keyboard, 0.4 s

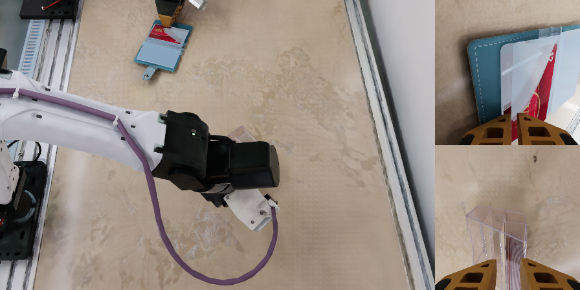R 47 648 254, 35 89 30, -68 46 -57, 16. L -124 735 714, -18 74 -65, -20 -68 -71, 0. Camera 753, 1 90 44, 100 -1 0

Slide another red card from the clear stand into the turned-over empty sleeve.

R> s1 x1
